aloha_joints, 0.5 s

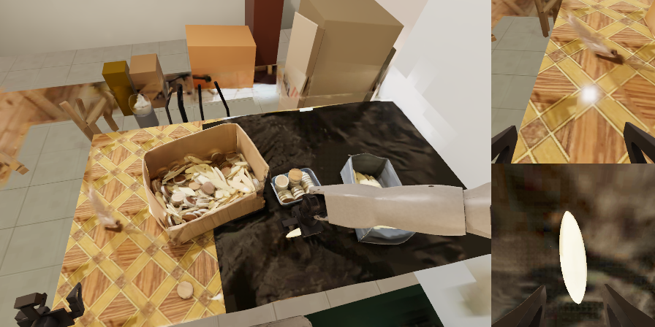R joints -51 -49 99 93 -1 -40 42, 436 -219 42, 1 -1 -100, 100 10 1, 48. L joints -34 13 28 -98 17 9 20, 355 536 113, 88 9 -47, 9 -100 -1, 89. Torso joints -276. Base. Head -11 55. Camera 168 47 887, 56 -11 -82, -18 -98 1
[-0.597, 0.235, 0.487, -1.702, 0.292, 0.152, 0.349, 0.99, -0.889, -0.863, 1.724, 1.619, -0.018, -0.696, 0.737, 0.53, -0.276, 0.000, 0.000, 0.000, -0.187, 0.952]

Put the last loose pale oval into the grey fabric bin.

[-0.597, 0.235, 0.487, -1.702, 0.292, 0.152, 0.349, 0.99, -0.830, -0.850, 1.649, 1.589, 0.106, -0.615, 0.824, 0.55, -0.276, 0.000, 0.000, 0.000, -0.187, 0.952]
